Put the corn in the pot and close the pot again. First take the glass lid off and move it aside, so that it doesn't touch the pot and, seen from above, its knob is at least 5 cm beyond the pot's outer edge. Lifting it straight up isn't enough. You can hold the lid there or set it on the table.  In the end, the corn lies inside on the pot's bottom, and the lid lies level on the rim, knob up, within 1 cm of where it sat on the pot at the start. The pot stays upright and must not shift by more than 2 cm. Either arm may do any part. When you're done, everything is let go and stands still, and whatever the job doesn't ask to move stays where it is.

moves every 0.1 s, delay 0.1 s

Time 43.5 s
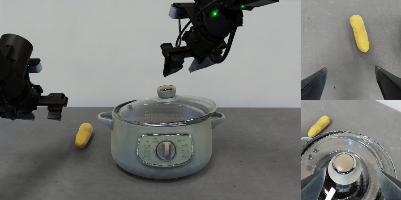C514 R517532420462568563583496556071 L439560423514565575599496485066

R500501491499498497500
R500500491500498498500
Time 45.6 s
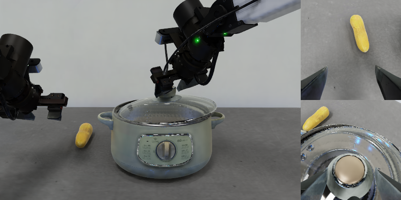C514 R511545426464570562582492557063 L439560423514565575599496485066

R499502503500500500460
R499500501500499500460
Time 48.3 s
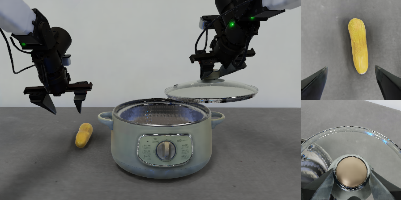C514 R542538442482570569596497529046 L445563446508587549600494495066

R522483512505507504490 L502505504496499500500
R522483512505507504490 L502505504496499501500
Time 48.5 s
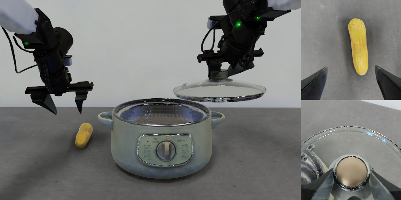C514 R548538443485570570597497524046 L446563447508588547600493495066

R523483511506507504490 L502505503496500501500
R523482510506507504490 L502504502497500501500
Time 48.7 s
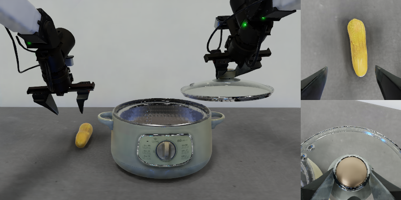C514 R553538445489570570598496519046 L447564448508589545600493496066

R521482509506506504490 L505508505495499502500
R518483508506505504490 L509511508493498503500
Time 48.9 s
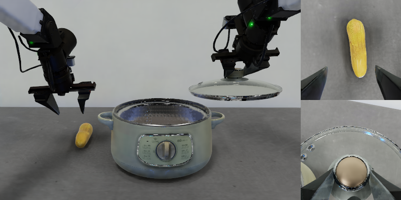C514 R559538445492570571599496514046 L447564449507590544600494496066

R514483507506504504490 L510512507493498503500
R510483507506504503490 L507511505493498503500
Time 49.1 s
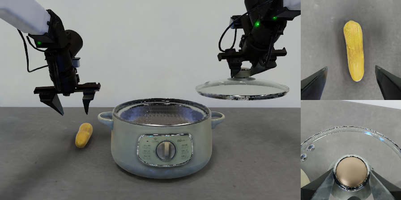C514 R563537446495570571599497511046 L450566451506591540600495497066

R507484507505503503490 L504509504495498503500
R505484506505502503490 L503508502495498503500
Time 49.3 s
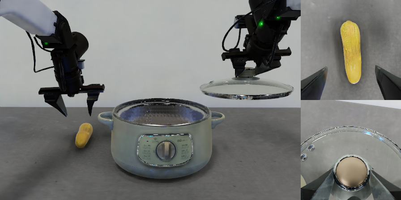C514 R564537446496570572600497509046 L451567452504592538600496498066

R505484506505502503490 L502507502496499503500
R504484506506502503490 L502507502496499502500
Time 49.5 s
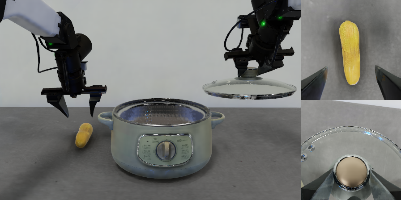C514 R566537446497570572600497507046 L452568453503593536600497498066

R504484506506502503490 L502507502496499502500
R504484507506502503490 L503507502496499502500
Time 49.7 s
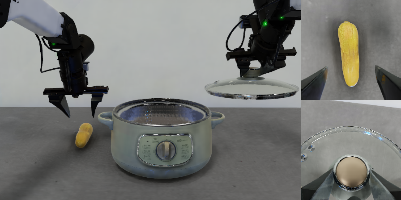C514 R568537446498570572600497506046 L453568454502594535600498499066

R502484506506501503490 L501506500497499502500
R499484506506500503490 L499506499
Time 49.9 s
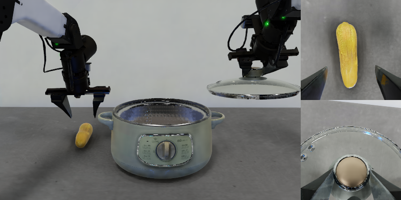C514 R569537446499570572600496505046 L454569454502594533600498499066

R496484506506500503490 L498504499
R495484506506500503490 L498504499
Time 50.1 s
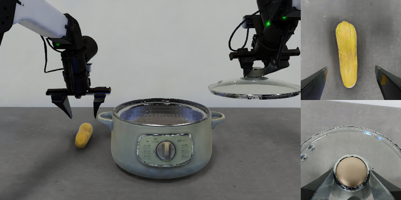C514 R569537446499570572600497505046 L454569454502594533600499499066

R495484506506500503490 L498504499
R495484506506500503490 L498504499
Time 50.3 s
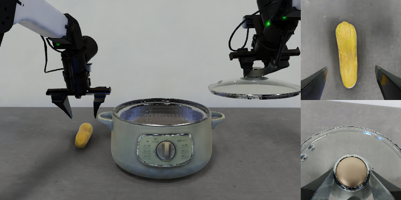C514 R569537447499569573600497504046 L453569454501594533600499500066

R496486505505499503490 L499503499
R497490503503500502490 L499502499
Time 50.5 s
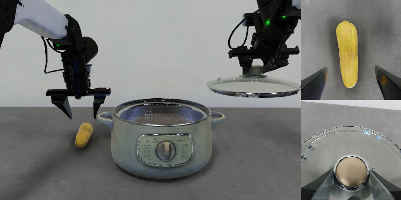C514 R569535447498567574600498505046 L453570454501595532600499500066

R499495501
hold
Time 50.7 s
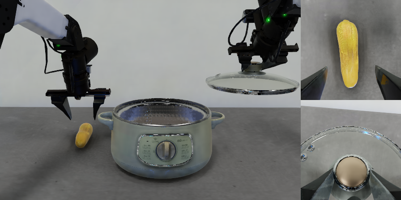C514 R568534448497566575600499505046 L453570454501595532600500500066

hold
hold
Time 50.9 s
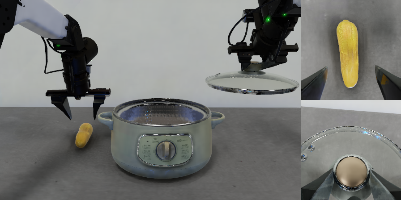C514 R568534448497566575600499505046 L453570454500595532600500500066

L499511501500498500500
L498522503500495500500
L499527507500496500500
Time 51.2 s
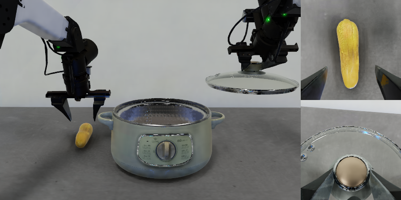C514 R568534448497566575600499505046 L453574454499595531600500502066

L500523509
L500517509
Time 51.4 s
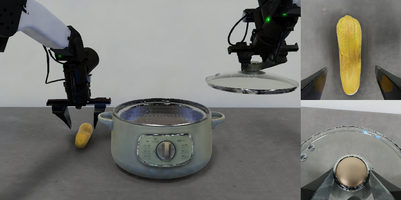C514 R568534448497566575600499505046 L453580455499595531600500504066

L499514507
L498511506
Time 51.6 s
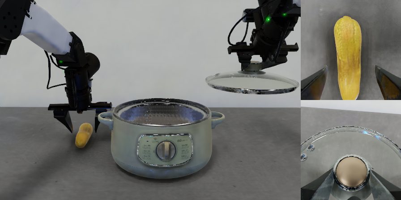C514 R568534448497566575600499505046 L453582456499595531600500504066

L498509505
L499508505
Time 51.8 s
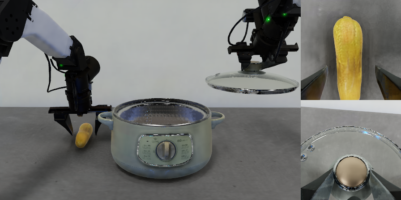C514 R568534448497566575600499505046 L453583457499595532600500504066

L499508504
L499507504
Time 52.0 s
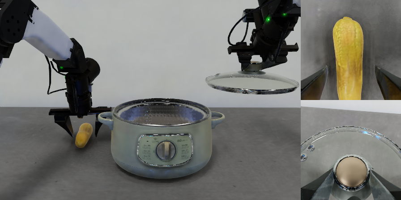C514 R568534448497566575600499505046 L453585457499595531600500504066

L499507504
L499505503
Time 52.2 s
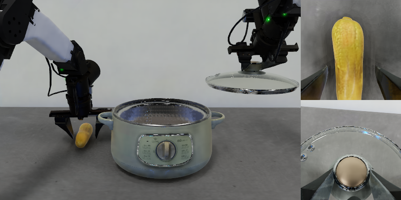C514 R568534448497566575600499505046 L453586458499595532600500504066

L499502503501500500460
L499500502501500500460
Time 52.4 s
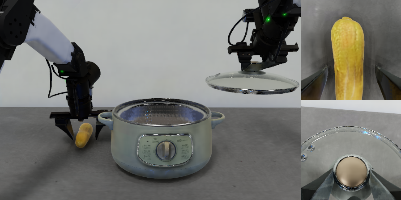C514 R568534448497566575600499505046 L453587458499595532600500504053

L499501501500500500460
L499501501500500500465
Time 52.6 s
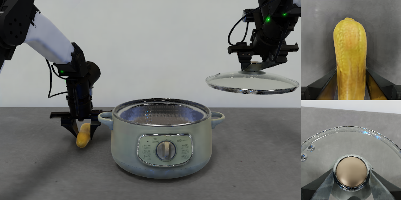C514 R568534448497566575600499505046 L453587458499595532600500504034

L499500501500500500466
L499500501500500500467
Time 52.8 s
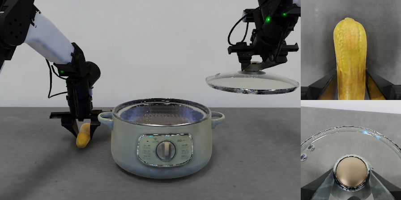C514 R568534448497566575600499505046 L453587458499595532600500504034

L499500500500500500467
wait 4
L502488497500502500490
L504476495499505500490
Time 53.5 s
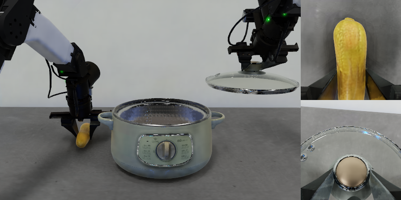C514 R568534448497566575600499505046 L452587458499595532600500504034

L512456491499510500490
L520442489499514500490
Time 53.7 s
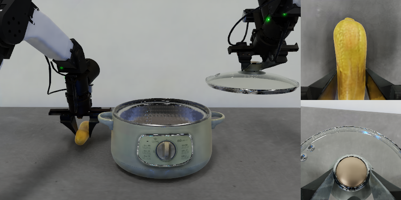C514 R568534448497566575600499505046 L453580457500595531600500500034

L528439484499517500490
L530443481498519501490
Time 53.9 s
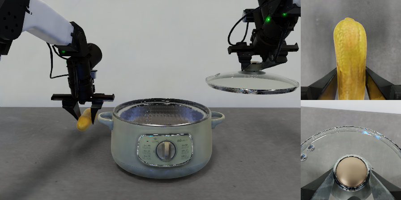C514 R568534448497566575600499505046 L458568456502595531599501490034

L534449477498519501490
L538452474498519501490
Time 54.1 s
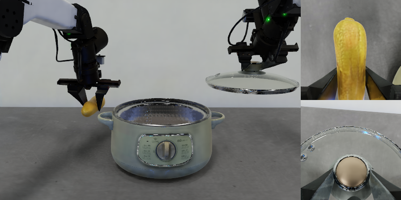C514 R568534448497566575600499505046 L464559453505595530598502478033

L536464475499515500490
L533474477500512500490
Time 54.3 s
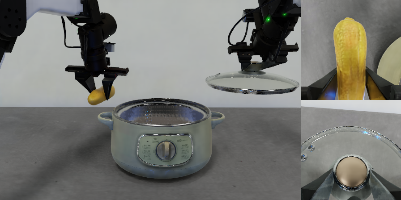C514 R568534448497566575600499505046 L472551449508595530595502467033

L530484478500510500490
L532485480502510499490
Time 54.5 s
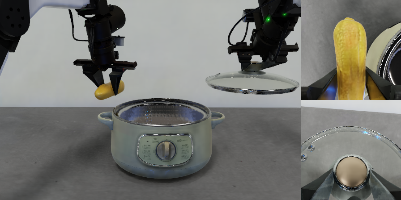C514 R568534448497566575600499505046 L477549445510595528592502461033

L533490480502509499490
L534493481502509499490
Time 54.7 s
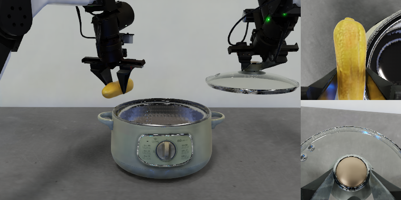C514 R568534448497566575600499505046 L485547440513595528589502454033

L533501481502509499490
L533506482502508499490
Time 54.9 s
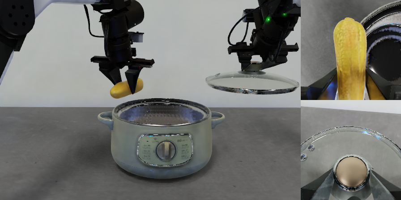C514 R568534448497566575600499505046 L490548437514595527587502450033

L531512485502508499490
L529516487502508499490
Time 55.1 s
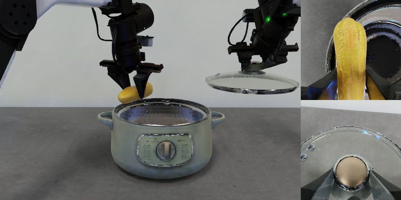C514 R568534448497566575600499505046 L495551434515595527584502446033

L525522489501508499490
L524524490501507498490
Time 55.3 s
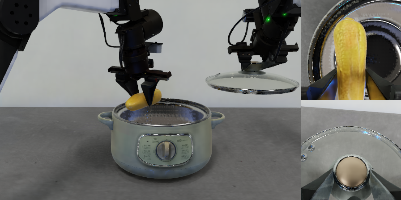C514 R568534448497566575600499505046 L500555431516595526581502442033

L521526492501507498490
L519525493501506498490
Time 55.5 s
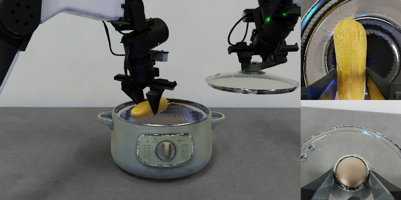C514 R568534448497566575600499505046 L503561429517595526579502439033

L515518495501505498490
L512514496500504497490
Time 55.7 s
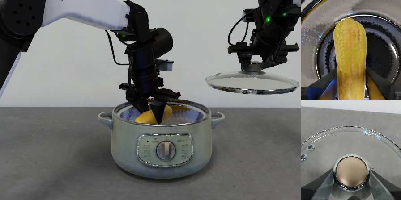C514 R568534448497566575600499505046 L505566428518595525577502436033

L510512497500504497490
L509512497500503498490
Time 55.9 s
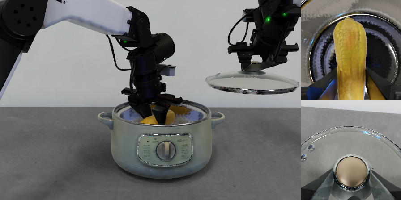C514 R568534448497566575600499505046 L506568428520595525576501435033

L509509497500503498490
L508507497500503498490
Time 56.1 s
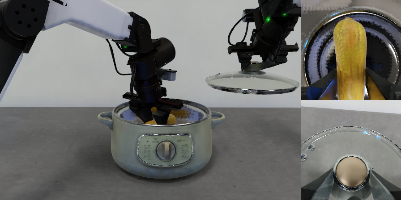C514 R568534448497566575600499505046 L507570427520595524575501434033

L507506497
L507506497
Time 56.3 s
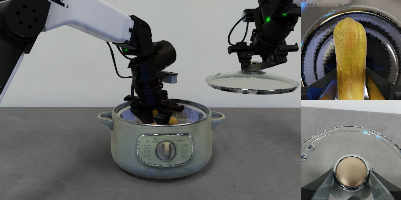C514 R568534448497566575600499505046 L507572427521595524574501433033

L507506497500502499490
L506505498
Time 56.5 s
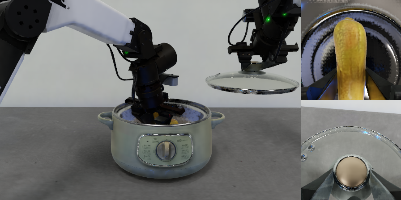C514 R568534448497566575600499505046 L508573427521595524574501432033

L505502498
L505500498
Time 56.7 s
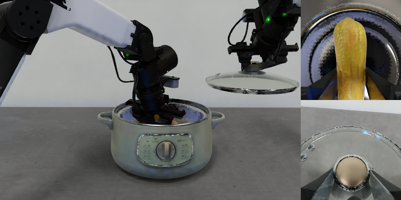C514 R568534448497566575600499505046 L508574427521595524574501432033

L504499498
L504499499
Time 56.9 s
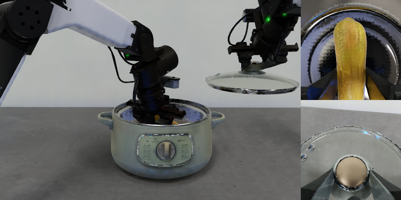C514 R568534448497566575600499505046 L509574426521595524573500432033

L503499499
L503499499
L503499499
L502499499
hold
